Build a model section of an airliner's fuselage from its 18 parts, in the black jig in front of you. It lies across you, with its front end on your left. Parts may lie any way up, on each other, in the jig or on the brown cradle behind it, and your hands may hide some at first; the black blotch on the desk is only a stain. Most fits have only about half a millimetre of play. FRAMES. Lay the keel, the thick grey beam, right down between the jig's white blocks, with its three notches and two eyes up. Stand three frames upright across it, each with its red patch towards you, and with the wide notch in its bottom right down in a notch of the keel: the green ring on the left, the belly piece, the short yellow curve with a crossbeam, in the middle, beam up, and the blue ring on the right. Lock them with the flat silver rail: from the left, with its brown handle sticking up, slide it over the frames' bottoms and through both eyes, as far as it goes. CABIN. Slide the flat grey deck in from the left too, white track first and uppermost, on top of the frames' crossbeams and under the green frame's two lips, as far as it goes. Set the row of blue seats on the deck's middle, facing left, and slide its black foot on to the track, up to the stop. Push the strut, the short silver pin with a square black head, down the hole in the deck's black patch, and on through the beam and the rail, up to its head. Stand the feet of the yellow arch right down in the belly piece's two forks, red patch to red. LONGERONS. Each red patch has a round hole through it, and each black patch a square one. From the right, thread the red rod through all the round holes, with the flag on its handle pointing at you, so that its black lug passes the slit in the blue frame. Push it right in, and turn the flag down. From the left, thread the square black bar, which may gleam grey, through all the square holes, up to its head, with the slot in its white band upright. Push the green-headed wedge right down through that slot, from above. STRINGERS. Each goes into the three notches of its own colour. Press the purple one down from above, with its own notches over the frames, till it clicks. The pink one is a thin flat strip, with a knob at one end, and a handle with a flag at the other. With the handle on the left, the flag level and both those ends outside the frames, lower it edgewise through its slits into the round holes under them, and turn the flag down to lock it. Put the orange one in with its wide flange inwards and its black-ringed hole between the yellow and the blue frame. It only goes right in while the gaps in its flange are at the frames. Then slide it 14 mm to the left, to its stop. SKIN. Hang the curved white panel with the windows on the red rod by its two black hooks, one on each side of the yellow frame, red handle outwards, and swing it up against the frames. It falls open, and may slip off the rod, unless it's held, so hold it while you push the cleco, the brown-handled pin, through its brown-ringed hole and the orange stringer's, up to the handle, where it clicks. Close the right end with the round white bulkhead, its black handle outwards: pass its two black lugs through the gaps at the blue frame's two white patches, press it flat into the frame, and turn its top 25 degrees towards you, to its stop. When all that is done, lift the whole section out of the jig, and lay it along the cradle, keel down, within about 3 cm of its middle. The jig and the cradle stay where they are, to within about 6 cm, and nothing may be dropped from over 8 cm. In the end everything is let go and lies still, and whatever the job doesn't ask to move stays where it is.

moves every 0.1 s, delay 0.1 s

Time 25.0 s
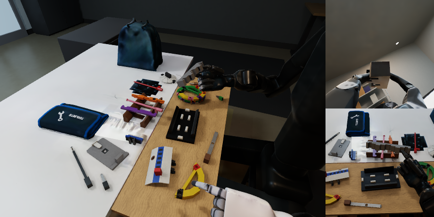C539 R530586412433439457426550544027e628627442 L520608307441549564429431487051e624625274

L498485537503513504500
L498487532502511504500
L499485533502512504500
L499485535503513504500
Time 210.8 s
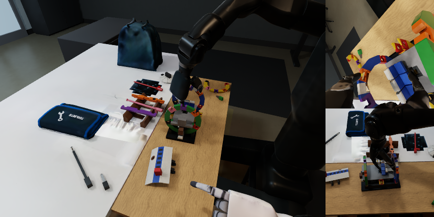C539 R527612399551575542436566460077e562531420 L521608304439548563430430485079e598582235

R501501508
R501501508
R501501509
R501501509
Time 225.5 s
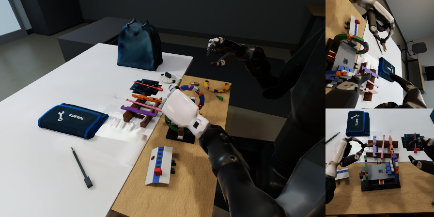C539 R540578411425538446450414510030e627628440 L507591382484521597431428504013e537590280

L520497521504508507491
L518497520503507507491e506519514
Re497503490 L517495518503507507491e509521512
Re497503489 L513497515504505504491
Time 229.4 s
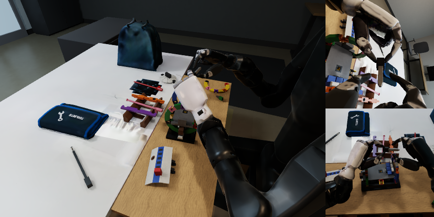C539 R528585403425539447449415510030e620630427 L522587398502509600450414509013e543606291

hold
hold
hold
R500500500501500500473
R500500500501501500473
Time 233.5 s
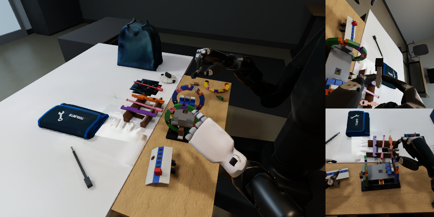C539 R528584402427537443448415512007e619630427 L520595349467525591438421499031e571599252

R498499502494498497498 L503512471495493496500
R498497501491496497498 L501510466495491496500
R497497502490496497498 L501511461495489496500e534490481
R497499502493498497498 L502509472496493497500e531499488
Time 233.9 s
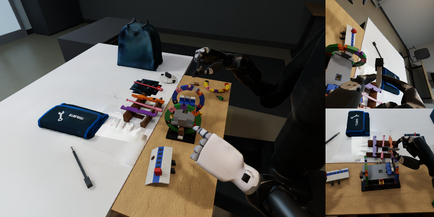C539 R528582402431533436445418518007e618629426 L520599337458532585435424496031e580596246

R497498502492498497498 L503511471496492496500
R498497500490496497498 L503511467496491496500
R498497501489496496498 L503512462495490496500
R497499501492498497498 L502509472496493497500e527495492
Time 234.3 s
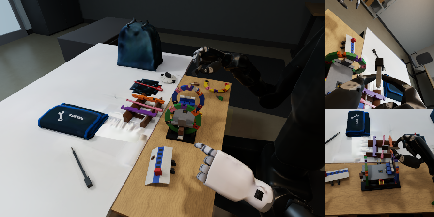C539 R528581403435528429441423524007e617629425 L520602325450538578433427492031e590594241

R497498501491497497498 L502509473496493496500e530498494
R498496500488496496498 L501510467496490496500
R497497502488496495498 L502513463495489495500
R498496501487495496498 L503511466495490496500
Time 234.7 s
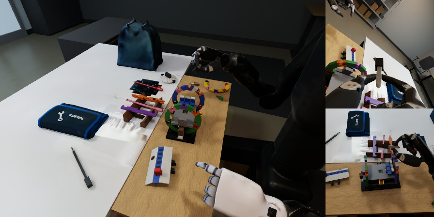C539 R528580403440520422436430531007e616629423 L520606313443544570430429488031e599591238

R497496501487495496498 L502509470496492497500e526495496
R497497500489496496498 L502507476497494497500e525500499
R497496500486495495498 L502506485498496498500
R498495500483493494498 L502504494
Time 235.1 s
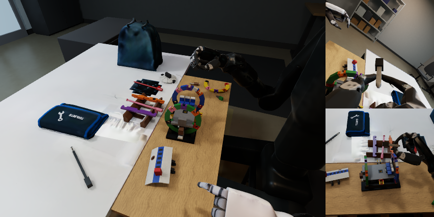C539 R528578403446510417431438537006e615629421 L520607305439548563430430485031e605589237

R497495500482492494498 L501502499
R497494500482493495498 Le508507503
R497494500482493494498 Le509508504
R497495499482492494498
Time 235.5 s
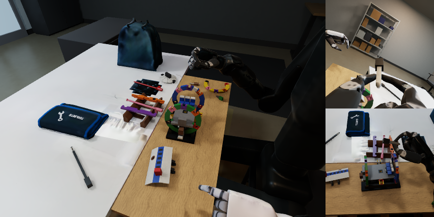C539 R527576403455493411423453543006e613629417 L521608304439549562430430486031e607589237

R497495499482492494498
R497494499481493494498e498499498
R498494499481493494498e500500501 Le508508504
R498497498484492494498 Le510510505
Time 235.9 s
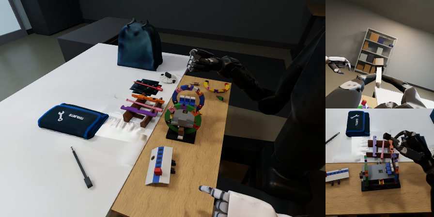C539 R527572402464472411415470544006e612628414 L521608304439549562430431486031e608590238

R497499500485493494498
R497498501485494494498
R497497500487495495498e505501515
R498502498492495496498 Le508509505
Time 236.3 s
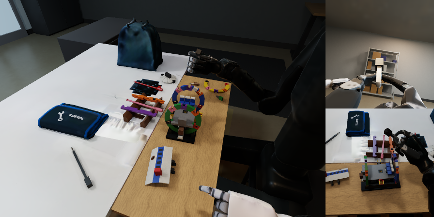C539 R527570402470454416410485540006e611628413 L521608304439549562430431485031e611592239

R498504500496498497498 Le508509505
R498503500e502501507
R499502500e502500507
R499503500
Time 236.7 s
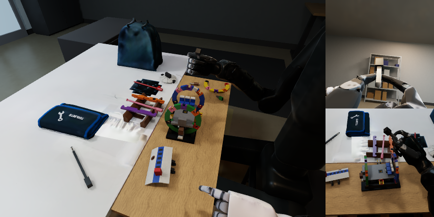C539 R526570402471450418408490538006e612628416 L521608304439549562430431485031e612594240

R499502501
hold
hold
hold
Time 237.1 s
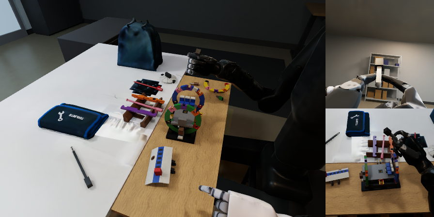C539 R526570402471451418408490538006e612628417 L521608304439549562430431485031e612594240

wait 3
L501494510498503503500
L502489519496506505500
L502482530495510508500
L502476536494513511500e485511506
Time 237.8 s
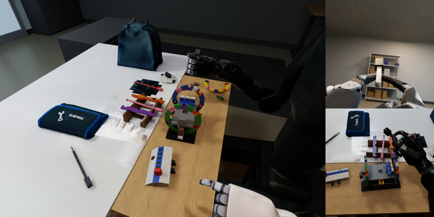C539 R526570402471451418408490538006e612628417 L521606308440549563432427492031e611595240

L502472540493515512500e482514508
L501469541494514513500
L501469542494514513500
L502469544493515513500
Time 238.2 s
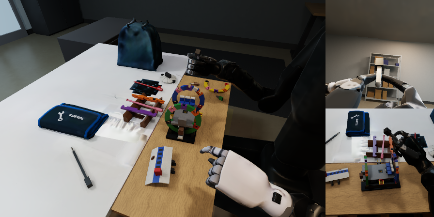C539 R526570402471451418408490538006e612628417 L522597325446548569445418515031e602599243

L502468543493516514500e464514514
L502467543493516514500e463516518
L501465542494514514500
L502464543494515515500
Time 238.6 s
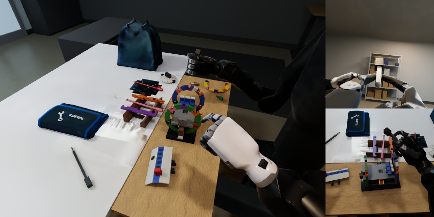C539 R526570402471451418408490538006e612628417 L523588341453550573463414535031e587602248

L504464545494516515500
L503465544493516515500e444499526
L503464544493516515500e443495529
L502463544494515515500
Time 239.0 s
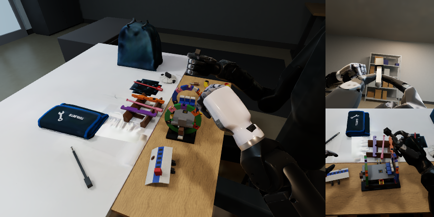C539 R526570402471451418408490538006e612628417 L525578357460551576486415550031e568601255

L502464544493515515500
L503464544493516515500
L503463544494516515500
L502463544494515515500
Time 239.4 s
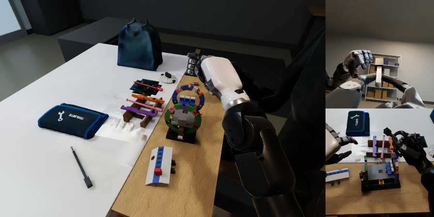C539 R526570402471451418408490538006e612628417 L526569371466554577508420559031e550595266

L502468542494514513500
L502473539495512511500
L501479531497509508500
L500491524499505505500e482478518
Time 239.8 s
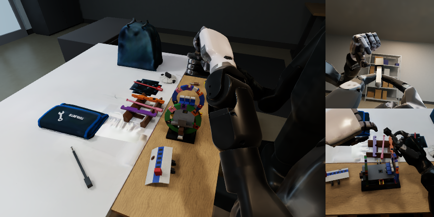C539 R526570402471451418408490538006e612628417 L526560387472556578531429563031e535585280

L497500519e489485510
L496507515
L496505512
L499503511
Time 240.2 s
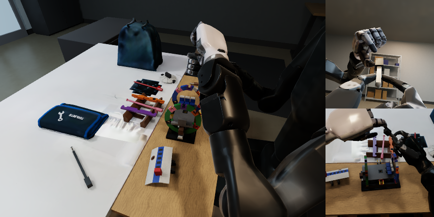C539 R526570402471451418408490538006e612628417 L525562393472557577533430563031e531581284

L500501507e496490500
L500501505e496487498
L498502504
L497501505
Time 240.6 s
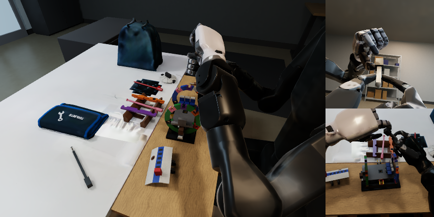C539 R526570402471451418408490538006e612628417 L525563396473556578534430563031e530580286

L497502506
L498502506
L500501504e497493500
L501499502e498492498
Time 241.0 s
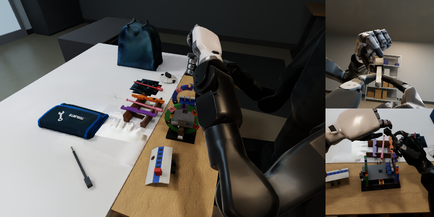C539 R526570402471451418408490538006e612628417 L524565398472556578533429562031e529580287

L501498500
L500497499
L500497499
L500497499
